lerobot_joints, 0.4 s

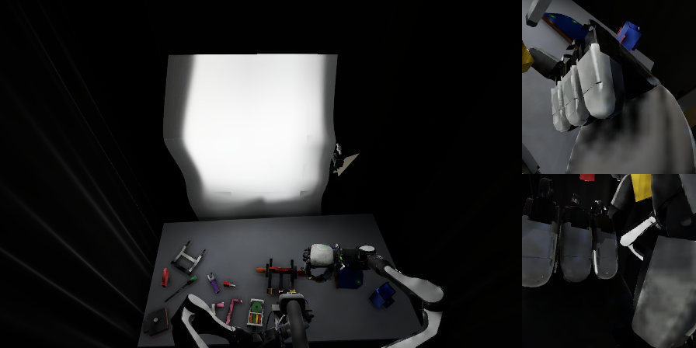R joints -42 -51 76 -64 64 5, 358 -158 165, -54 42 -73, -47 -87 -15, 16, tips 32 96 73, 33 53 78, 25 75 10, 40 75 -2, 55 74 -17. L joints 60 -98 54 -3 -49 -154, 313 -79 104, 87 -11 -47, -12 -99 2, 16, tips 35 -94 68, 35 -51 69, 16 -73 11, 31 -72 -4, 44 -72 -18. Camera -56 55 1193, 70 -2 -71, -4 -100 -2
{"right_j1.pos": -41.9, "right_j2.pos": -51.4, "right_j3.pos": 75.6, "right_j4.pos": -63.7, "right_j5.pos": 63.5, "right_j6.pos": 4.9, "right_grip.pos": 17, "right_thumb_x.pos": 31.8, "right_thumb_y.pos": 95.5, "right_thumb_z.pos": 73.2, "right_index_x.pos": 32.9, "right_index_y.pos": 53.2, "right_index_z.pos": 78.2, "right_middle_x.pos": 24.8, "right_middle_y.pos": 74.8, "right_middle_z.pos": 9.9, "right_ring_x.pos": 40.1, "right_ring_y.pos": 74.7, "right_ring_z.pos": -1.6, "right_little_x.pos": 55.1, "right_little_y.pos": 74.2, "right_little_z.pos": -17.5, "left_j1.pos": 60.1, "left_j2.pos": -97.6, "left_j3.pos": 54.1, "left_j4.pos": -2.7, "left_j5.pos": -49.4, "left_j6.pos": -154.5, "left_grip.pos": 17, "left_thumb_x.pos": 35.3, "left_thumb_y.pos": -94.3, "left_thumb_z.pos": 67.8, "left_index_x.pos": 34.5, "left_index_y.pos": -51.2, "left_index_z.pos": 69.4, "left_middle_x.pos": 16.2, "left_middle_y.pos": -72.7, "left_middle_z.pos": 10.9, "left_ring_x.pos": 30.5, "left_ring_y.pos": -72.4, "left_ring_z.pos": -3.5, "left_little_x.pos": 43.9, "left_little_y.pos": -71.9, "left_little_z.pos": -17.8}

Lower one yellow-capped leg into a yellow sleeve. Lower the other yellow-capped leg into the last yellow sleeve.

{"right_j1.pos": -41.9, "right_j2.pos": -51.4, "right_j3.pos": 75.6, "right_j4.pos": -63.7, "right_j5.pos": 63.5, "right_j6.pos": 4.9, "right_grip.pos": 0, "right_thumb_x.pos": 31.7, "right_thumb_y.pos": 96.3, "right_thumb_z.pos": 73.4, "right_index_x.pos": 32.9, "right_index_y.pos": 52.6, "right_index_z.pos": 78.5, "right_middle_x.pos": 24.8, "right_middle_y.pos": 74.8, "right_middle_z.pos": 9.9, "right_ring_x.pos": 40.1, "right_ring_y.pos": 74.7, "right_ring_z.pos": -1.6, "right_little_x.pos": 55.1, "right_little_y.pos": 74.2, "right_little_z.pos": -17.5, "left_j1.pos": 60.4, "left_j2.pos": -99.0, "left_j3.pos": 56.9, "left_j4.pos": -1.2, "left_j5.pos": -49.6, "left_j6.pos": -156.4, "left_grip.pos": 0, "left_thumb_x.pos": 35.3, "left_thumb_y.pos": -94.6, "left_thumb_z.pos": 67.8, "left_index_x.pos": 34.5, "left_index_y.pos": -51.0, "left_index_z.pos": 69.5, "left_middle_x.pos": 16.2, "left_middle_y.pos": -72.7, "left_middle_z.pos": 10.9, "left_ring_x.pos": 30.5, "left_ring_y.pos": -72.4, "left_ring_z.pos": -3.5, "left_little_x.pos": 44.0, "left_little_y.pos": -71.9, "left_little_z.pos": -17.7}
